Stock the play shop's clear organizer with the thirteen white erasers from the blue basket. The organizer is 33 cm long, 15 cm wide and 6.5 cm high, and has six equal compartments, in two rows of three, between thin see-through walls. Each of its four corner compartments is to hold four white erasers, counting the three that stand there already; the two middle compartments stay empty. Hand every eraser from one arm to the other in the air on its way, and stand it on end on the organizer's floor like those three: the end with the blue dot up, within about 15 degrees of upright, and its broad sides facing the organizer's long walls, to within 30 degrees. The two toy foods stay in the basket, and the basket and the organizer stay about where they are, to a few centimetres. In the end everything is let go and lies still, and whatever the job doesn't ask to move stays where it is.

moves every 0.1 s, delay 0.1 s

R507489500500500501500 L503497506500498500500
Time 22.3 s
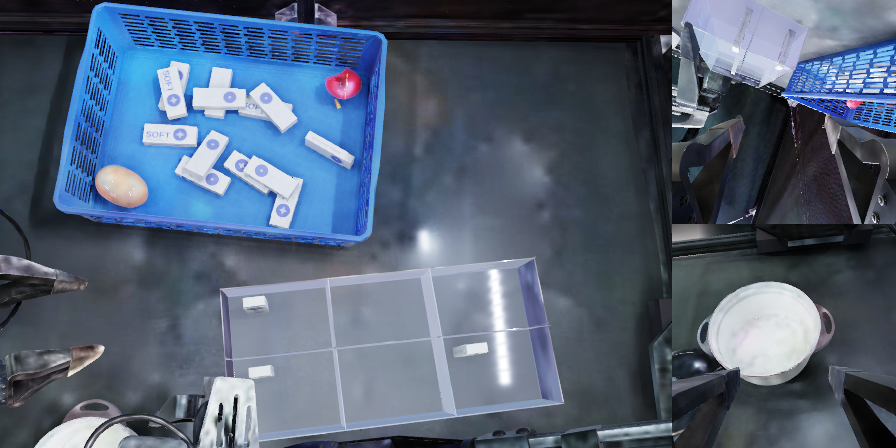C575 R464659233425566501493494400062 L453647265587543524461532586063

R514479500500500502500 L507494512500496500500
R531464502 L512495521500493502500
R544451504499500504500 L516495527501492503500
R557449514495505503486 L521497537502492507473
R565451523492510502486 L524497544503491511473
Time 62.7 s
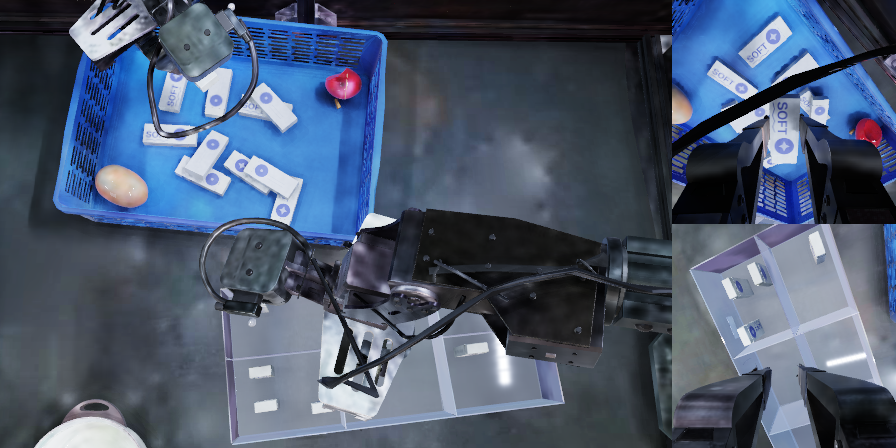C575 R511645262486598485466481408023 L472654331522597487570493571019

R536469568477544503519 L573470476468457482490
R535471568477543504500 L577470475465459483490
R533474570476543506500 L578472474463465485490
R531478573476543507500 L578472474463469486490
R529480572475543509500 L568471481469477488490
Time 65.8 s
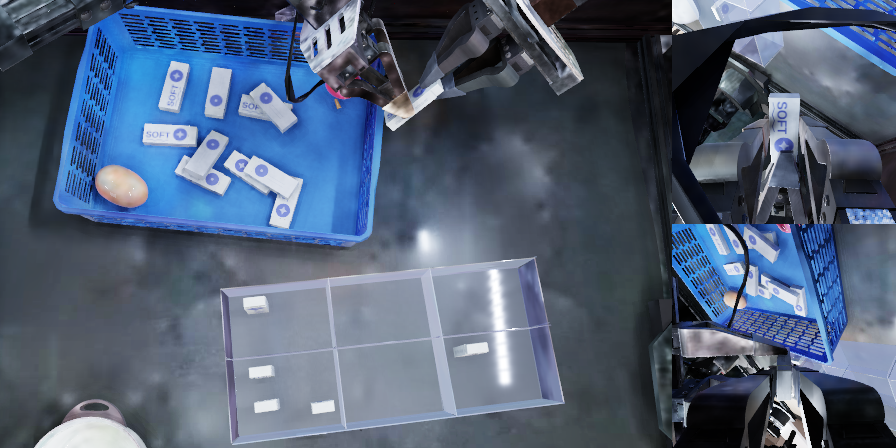C575 R527636317430566471429442539009 L524640313571558460498559581019

R500499500500500500493
R500500500500500500493
L500501500500500500521
L500501500500500500521
L500501501500500500518
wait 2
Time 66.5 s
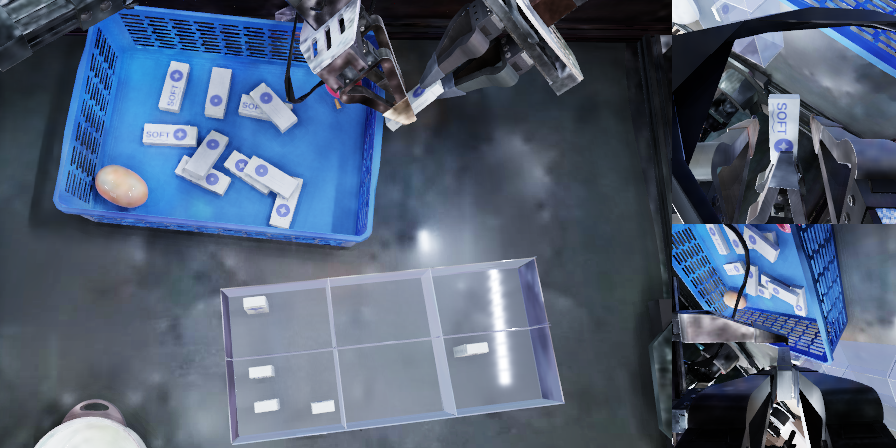C575 R527636317430566471429442539008 L524640313571558459498559581039

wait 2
L495491506501500499500
L489483512502499499500
R506490506503499500493 L480479510501498501500
R512480511505499501493 L473479507501496502500
R509477501511488498493 L461487498498493509500
R505478490517478496493 L452495491496490515500
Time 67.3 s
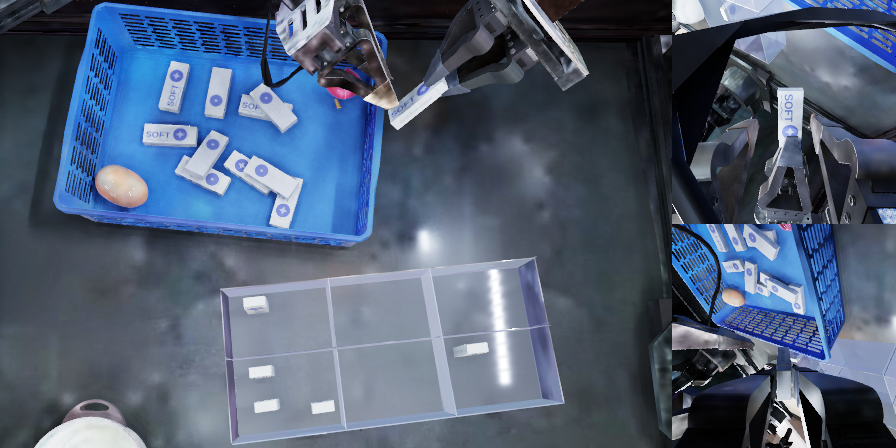C575 R529635317432567470427442535008 L517634314571559461496558581039

R491483467523465494493 L441504492496485522500
R479488449526458493493 L433511497496481527500
R468496437527454493493 L429521506496477530500
R463502433527453493493 L428526512497475531500
R461505432527454495493 L430533518499473531500
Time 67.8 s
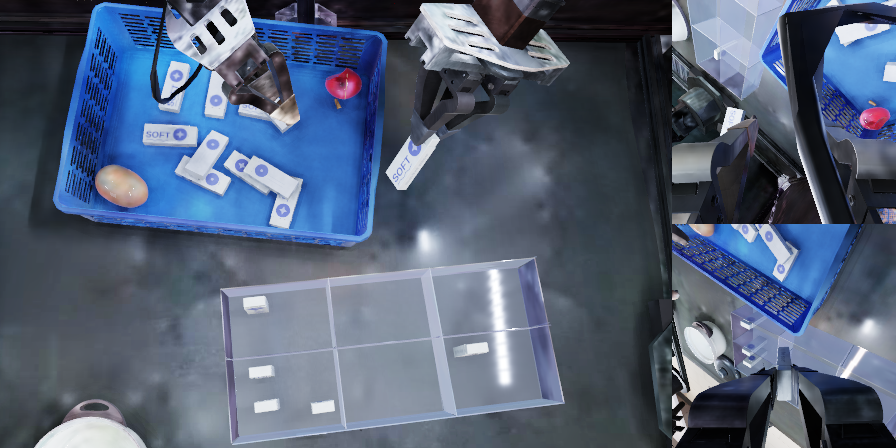C575 R522632299459583463420447472008 L492635310555579472456556571039

R461508433527454497493 L432536522500472531500
R460511436527455499493 L437544529501471531500
R458513437526456500493 L440550534502471531500
R458517440526457502493 L450550543505472528500
R459520443525458503493 L459551550506472525500
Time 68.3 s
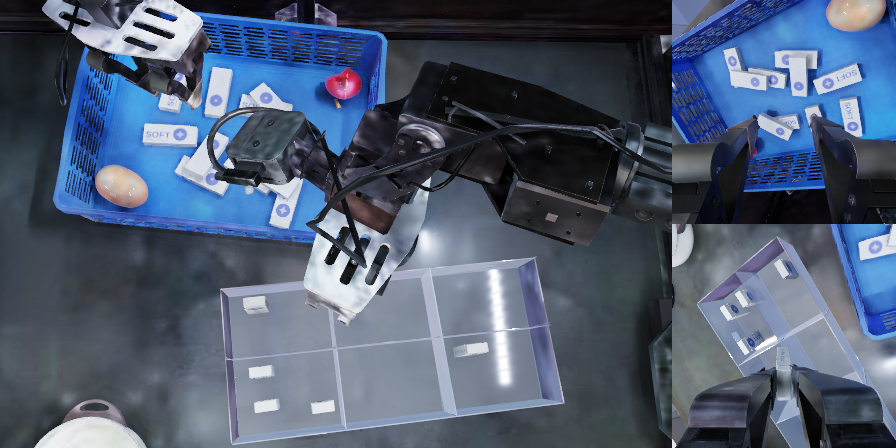C575 R506637268484596478463473411008 L466649320524596490413526541039

R468523456522463503493 L476542549506478519500
R476525468519469503493 L491532548507484513500
R484521485513481503493 L502525531505492508500
R488517498508491504493 L507522515503497506500
R495512504504497502493 L502522503499499505500
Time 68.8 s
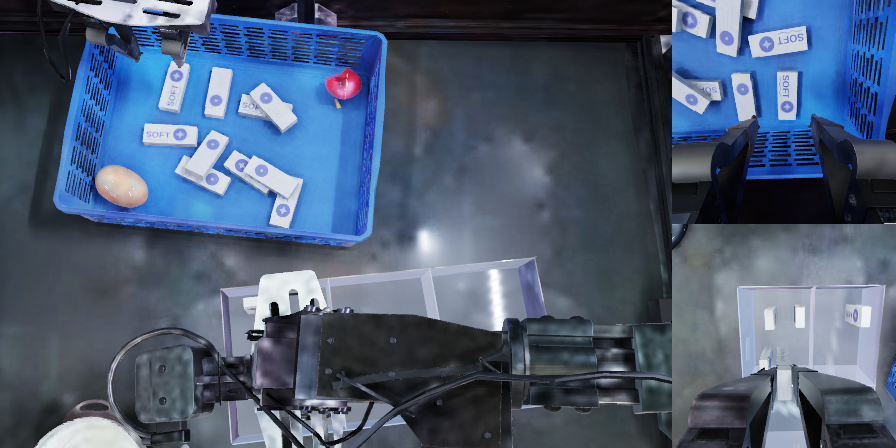C575 R495648250487599497512499401008 L460662336504600501402504518039

R501511505502500499493 L497523495497500505500
R502507504 L494519497498500504500
R501504504 L494515499498499504500
R501502504 L494513499499499504500
R501501504 L495513499499499504500
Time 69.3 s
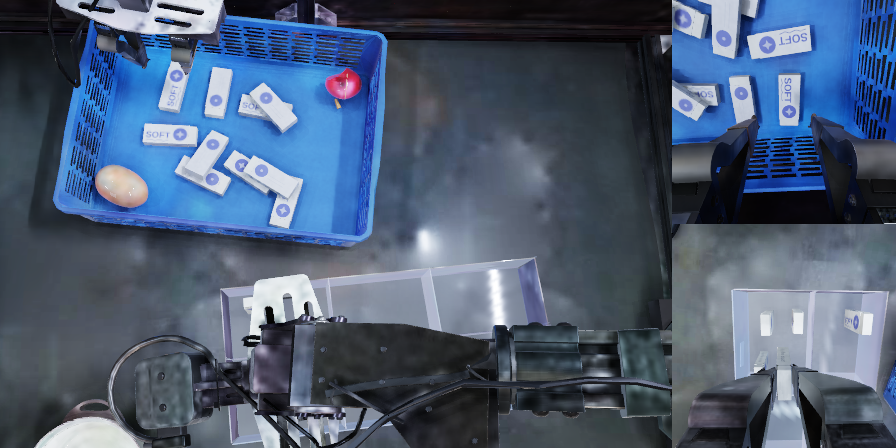C575 R495650251487599498513500401008 L461665335503600500402503518039

R501501504 L495511500499499503500
R500501503 L495512499499499503500
R500501503 L496509500
L498506500
L499503500
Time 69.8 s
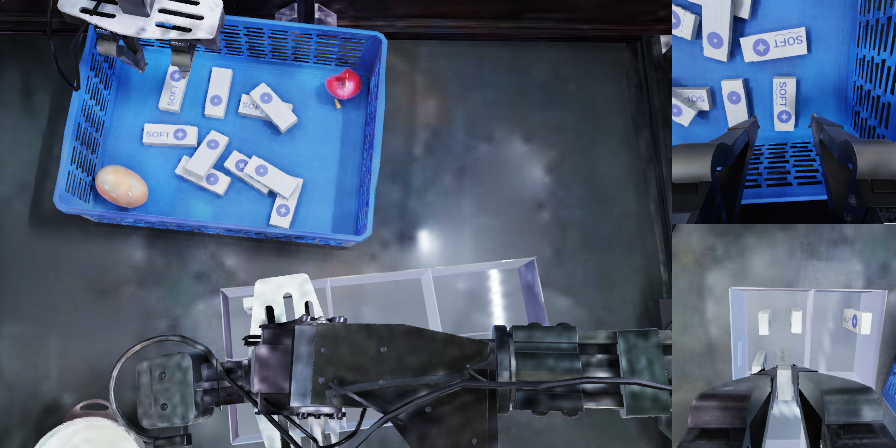C575 R496651251488599499513500401008 L460667335500600499402500518039

hold
hold
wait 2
R500509500 L500507500
R500518501 L500514500
R500532501 L500523500
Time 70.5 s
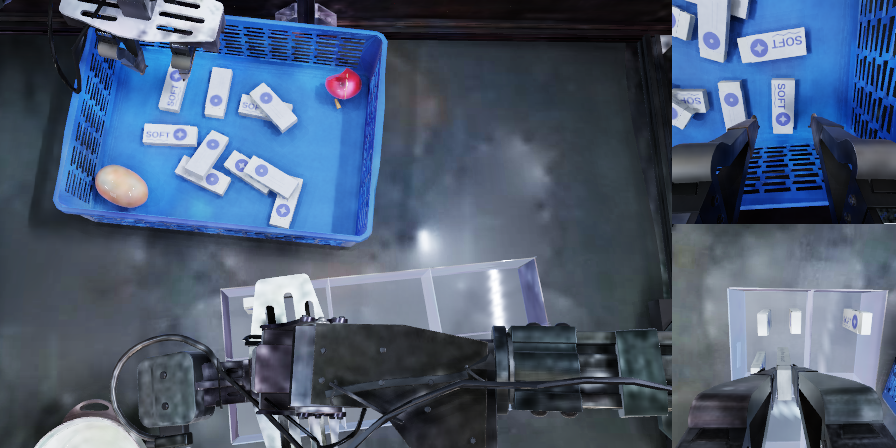C575 R496652251487599499513501401008 L460669335500600499402500517039

R499542500 L500528500
R499536500 L500524500
R500527500 L499519500
R500516500 L500512500
R500511500 L500509500
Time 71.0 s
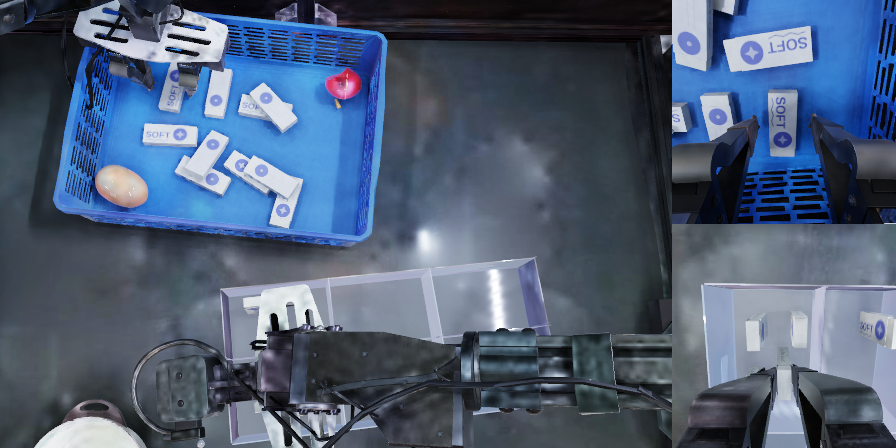C575 R496666251488599499513501401008 L460679335500600499402500517039

R500506500 L500504500
R500503500 L499502500
hold
hold
hold
R500500500500500500514 L500500500500500500460
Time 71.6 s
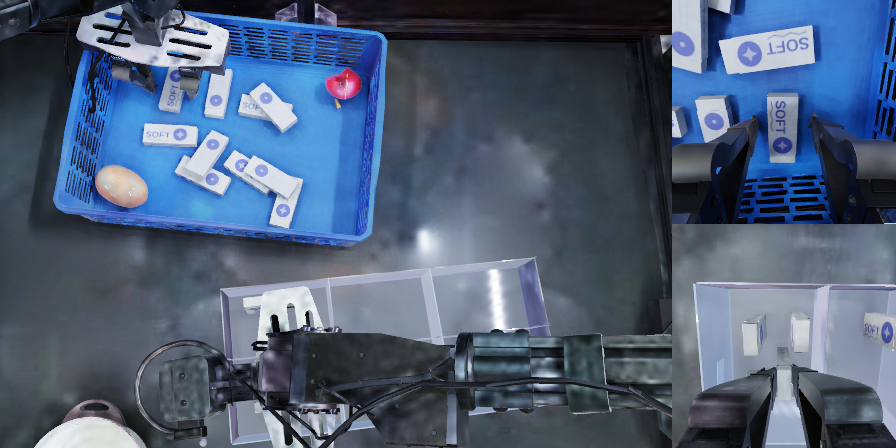C575 R496668251487599499513501401008 L460680335500600499402500517039

R500500500500500500511 L500500500500500500460
R500500500500500500508 L500500500500500500474
L500500500500500500480
L500500500500500500481
L500500500500500500481
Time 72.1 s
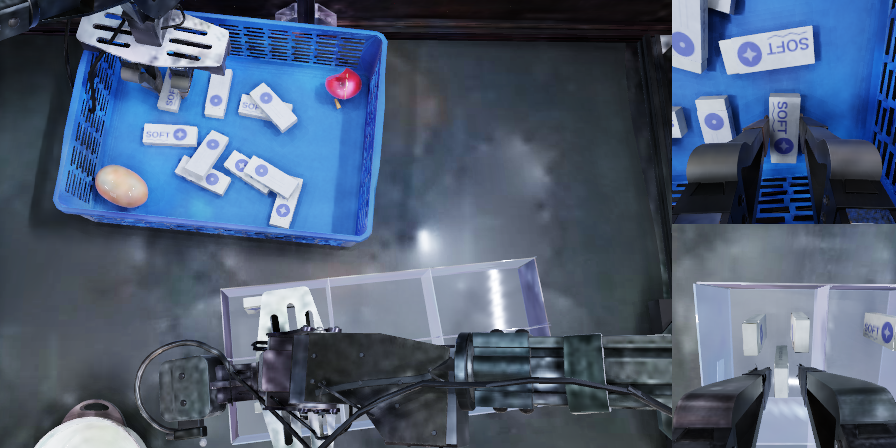C575 R496668251488599499513501401017 L460680335500600499402500517019

R497488500500500502500 L503488503501500499490
R494476500500500504500 L505475505502500498490
R495459503499501504500 L503460506502500497490
R495443506499502504500 L502446508503500496490
R505443516494514502500 L505447497498511488490
R515449524489524501500 L508455486494522480490
R526452541483536501500 L519459479493532469490
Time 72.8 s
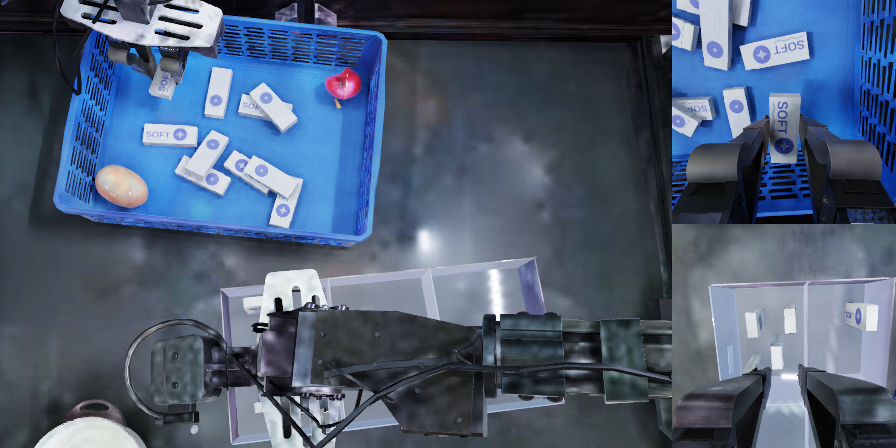C575 R497656254488599496503496400017 L461667333507600496404507527019

R534454554480542501500 L528461476493537463490
R540459562478544501531 L546461476497538457490
R543464563477544502531 L557463475499537455490
R544468562476543503519 L570462471502533457490
R543470562476543504500 L578463468503529461490
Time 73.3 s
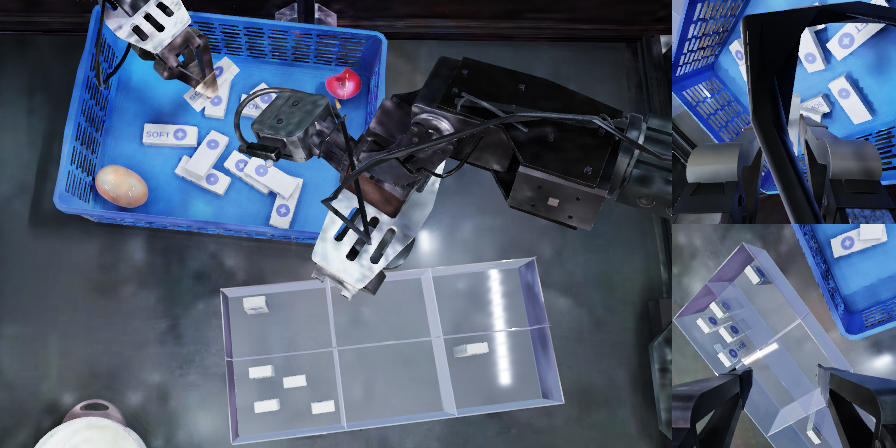C575 R514639282478594474438466429047 L480653322555579472459555573019

R542473563476543506500 L584466471503521469490
R541474564476543507500 L587467473503516475490
R538482563474543508500 L580466486503509482490
R535488561473543509500 L574464497504505486490
R524494549475539511500 L555470503503502491490
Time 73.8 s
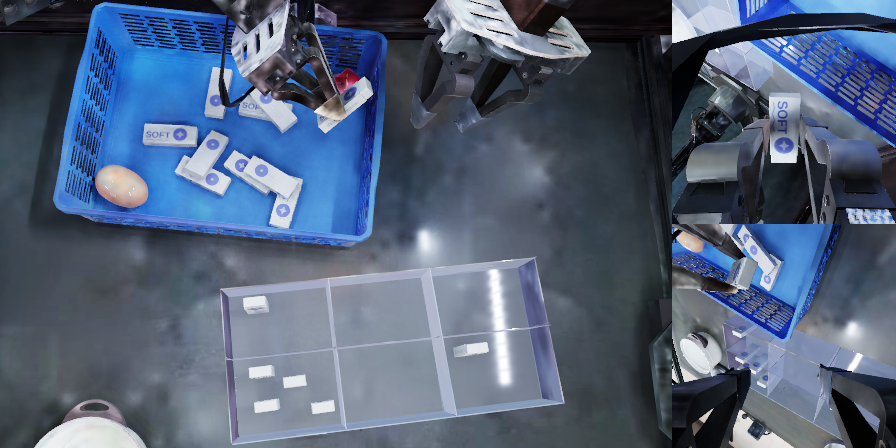C575 R531631312449579467416446499047 L514642314570560461495558581019

R513501537477534511500 L538478503502501494490
R493509513484522509500 L520493498500502497490
R479515495490512506500 L509503494498502499490
R476514487495504503500 L504502494
R479512487 L503496496
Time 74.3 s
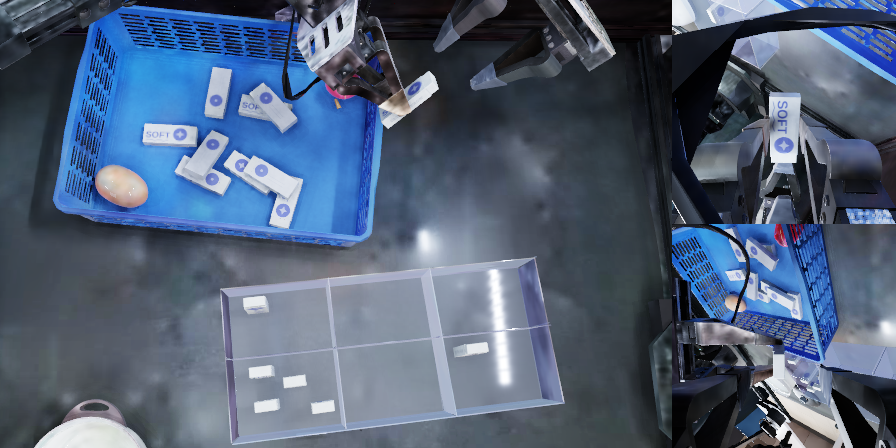C575 R532633320431567472428442538047 L523641314570559460497558581019

R486508491499500501483 L503493498
R491506493499500501483 L502492498
R494504495499499501489 L502492498
R495502496 L502491499
R496501496 L502493499
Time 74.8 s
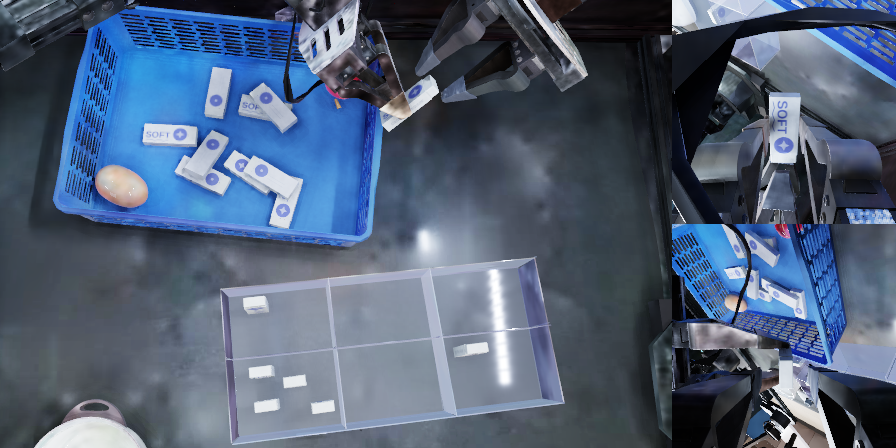C575 R528636318431566472429442540031 L523641313570558460497559581019

R497501496 L502494500
R497500496 L501494500
R497500497 L501495500
R498501498 L501497500
L501497500
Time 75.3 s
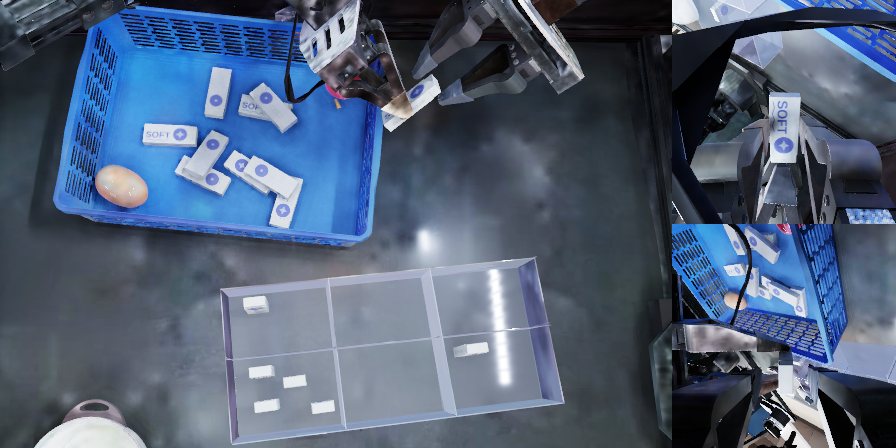C575 R527636317431566471429442539031 L524641313571558459498559581019

L500497500
L500498501
L500498501
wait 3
R500499500500500500469
R500499500500500500469
R500499500500500500483
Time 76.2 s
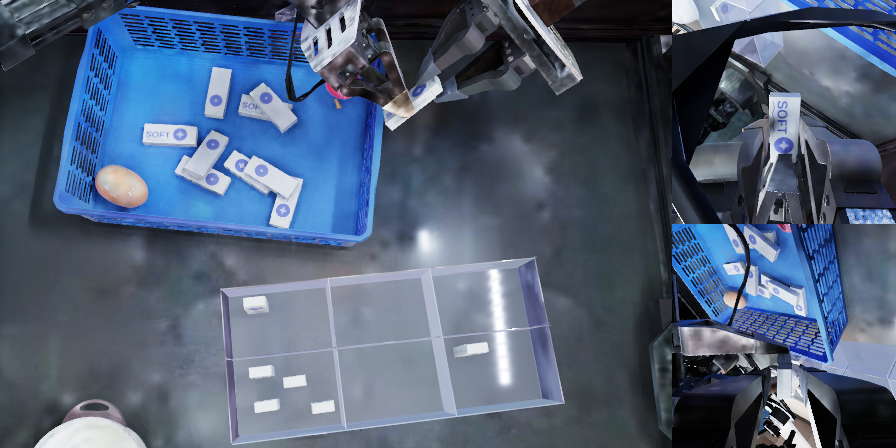C575 R527636317431566470429442539009 L524640313571557459499559581019

R500499500500500500492
R500499501500500500493
R500499501500500500493
L500499499500500500521
L500500499500500500521
L499500500500500501518
hold
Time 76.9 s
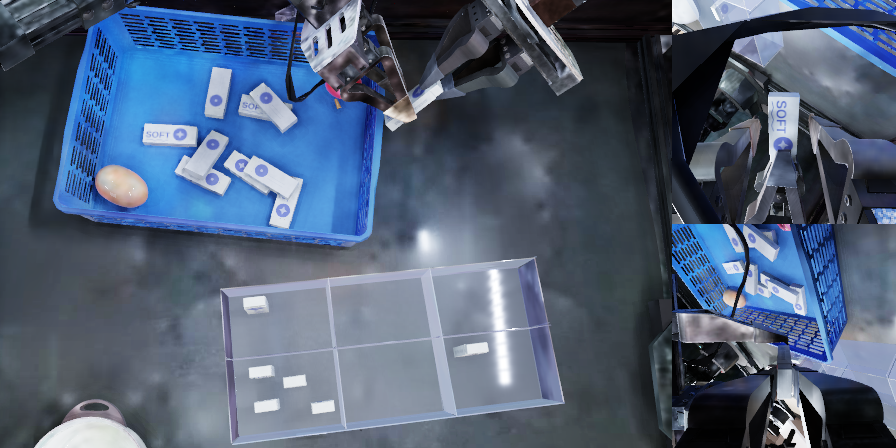C575 R527636316431565470428442539008 L524640313571558459499559581039

hold
hold
hold
L493490506501499499500
L486481513
R507490505503499500493 L473479512508503498500
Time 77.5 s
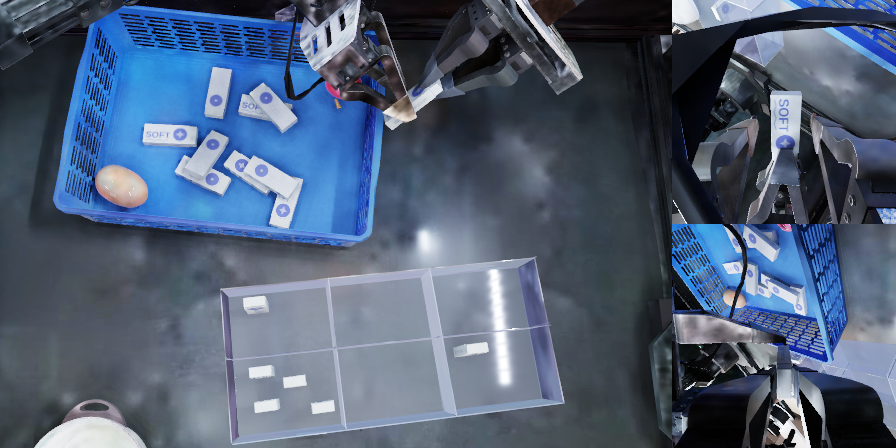C575 R527636317431565470428442539008 L523637313571558460499558581039

R514480510506498501493 L461483510513508499500
R522478498513487498493 L452490510525518500495
R528479483520475494493 L447498510533527502495
R531488458526462491493 L449504516538534503500
R533496441529454490493 L452507521540537504500
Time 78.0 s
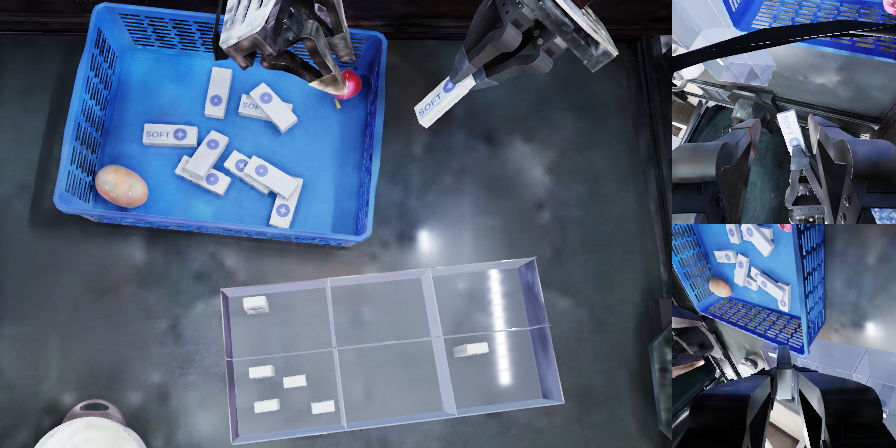C575 R535632315440573468420441514008 L507631317562570464524527593035

R531504427531449491493 L458517524538541507500
R531510422531447492493 L464523524536543509500
R529514422531447494493 L467527526532545511500
R527518423530447495493 L470530529530545513500
R524524427529447496493 L473535531527546516500
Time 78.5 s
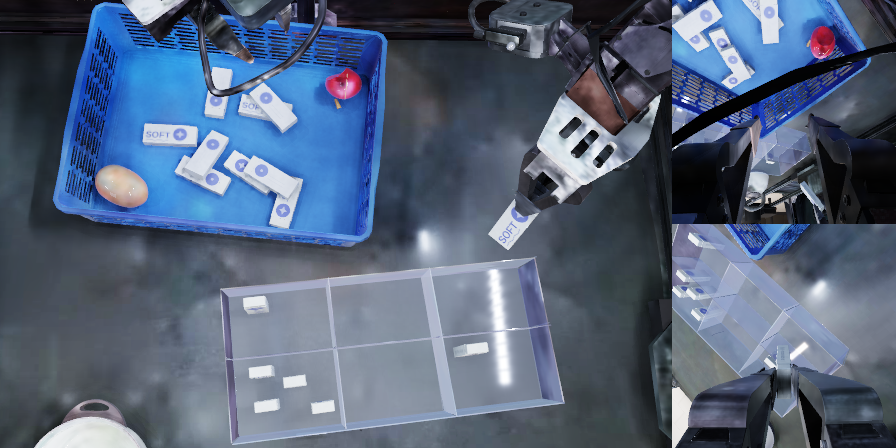C575 R548633281475594476445466423008 L488636328532593482583482553035

R522528431528447497493 L476540533525546518500
R516531448525454499493 L485537532520540517500
R511532462521460500493 L492533530516534516500
R507532482514475500493 L496530521510522512500
R504531493508486499493 L498529513505513509500
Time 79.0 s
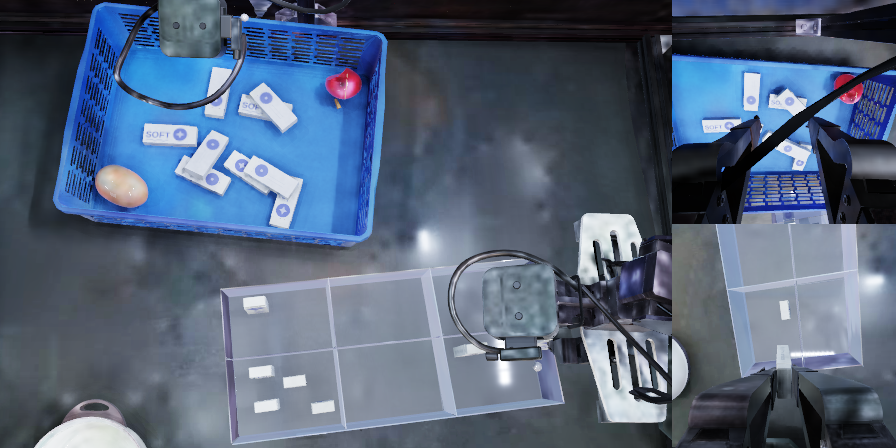C575 R553644258484599497507498400008 L482646341507600501600493492035

R505525499503494497493 L496530504500506507500
R507520498501497496493 L494530499497502506500
R507514497500498496493 L494526497496501506500
R505510498500499497493 L494522497497500505500
R504508499500499497493 L495518497497501504500
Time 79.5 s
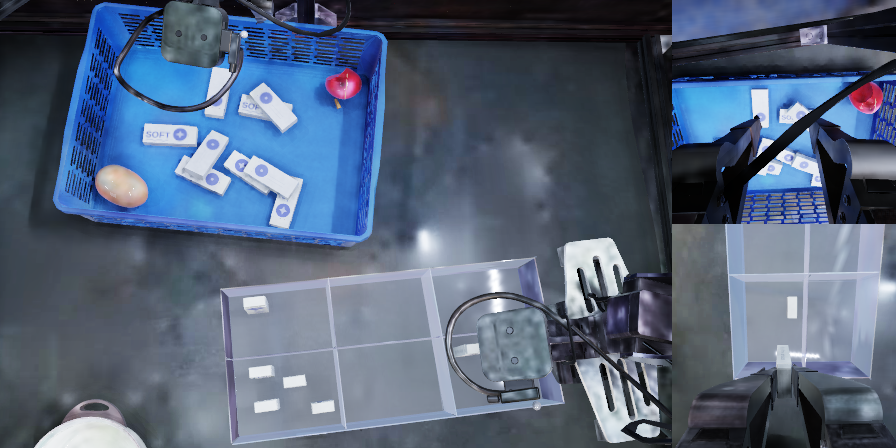C575 R554649258485599499512500401008 L481651342503600501599498488035

R504508499 L496515498498500503500
R504507499 L496515498498500503500
R504507499 L496516497498500504500
R503505500 L496512498498500503500
R502503500 L497508499
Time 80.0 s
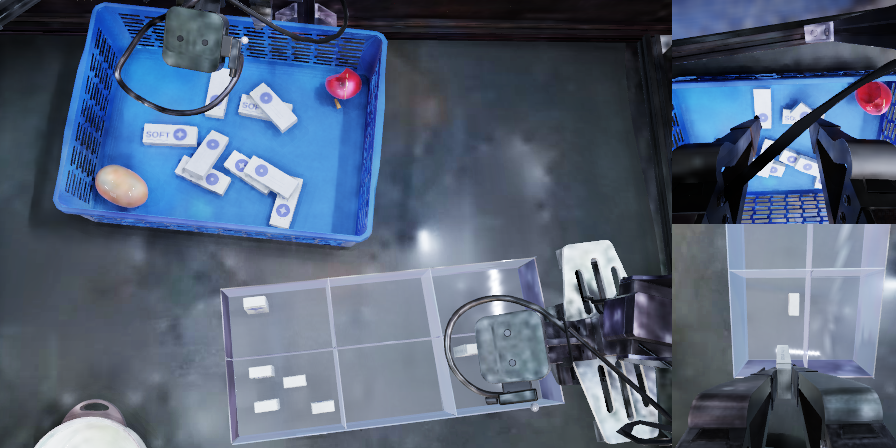C575 R555650258487599498512500401008 L481654342501600500599499487035

L498504499
L500502499
hold
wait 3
R500506500 L493501501501499499500
R500512500 L486503501
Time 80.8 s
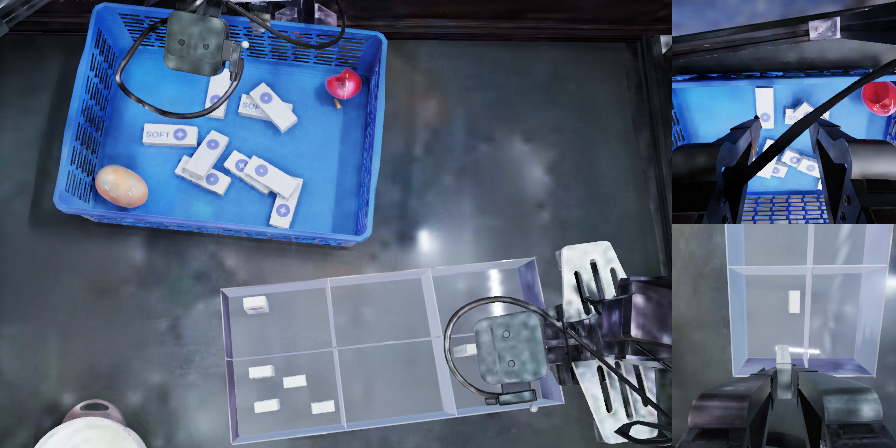C575 R555651258488599499512500401008 L480657341499600498599501487035

R500525500 L477518500502498498500
R500535500 L469531500503498497500
R499534500 L476543501502498498500
R499529499 L486547502501499499500
R499520499 L499536498500501500500
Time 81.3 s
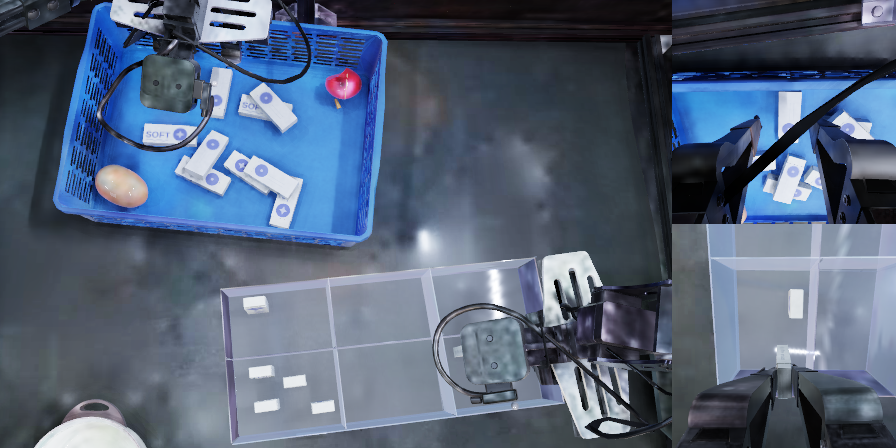C575 R555663258488599499513500401008 L472670339500600499599500489035

R500514499500500501493 L505528493
R500509499 L505516494
R500507499 L504511495
R501505499 L502506498
R502504499 L500504500
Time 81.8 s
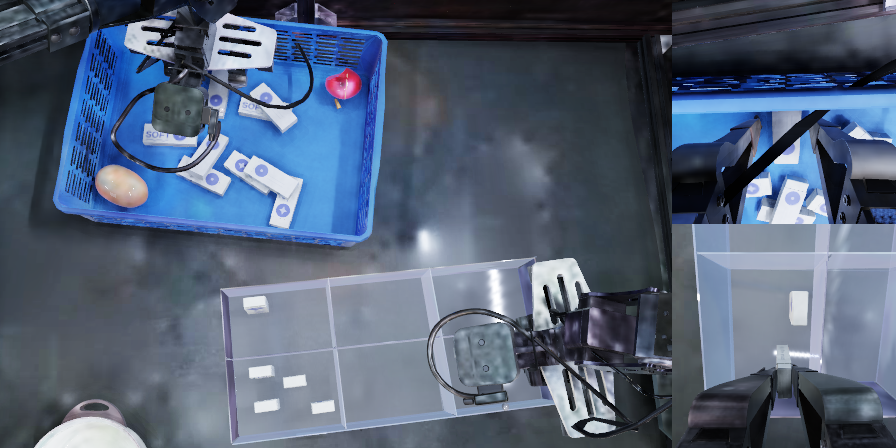C575 R555668258487599499513501401008 L473680337500600499599500488035

R502502499 L499502501
hold
hold
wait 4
R500500500500500499514 L499500501500501500465
R500500500500500499511 L499500501500501500465
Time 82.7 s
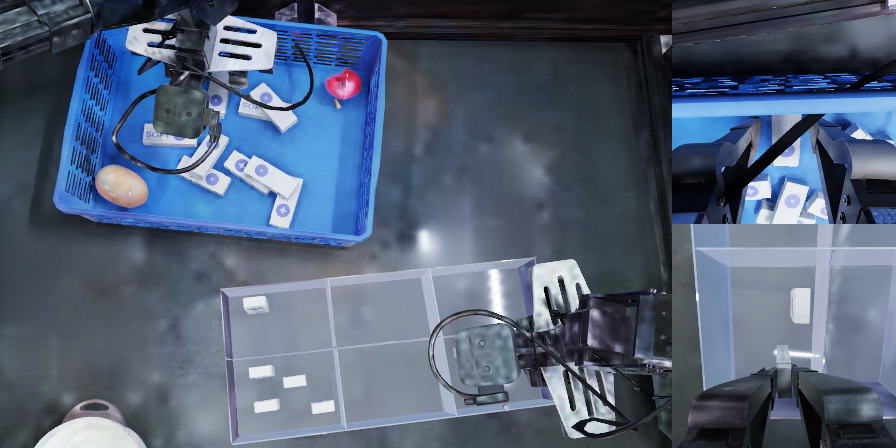C575 R555669258487599499513501401009 L473680337500600499599500488022

R500500501500500499508 L499500501500500500478
L500500500500500500480
R498499501 L500500500500500500480
R498499501 L500500500500501500481
R494490501500500502500 L502488502501500499490
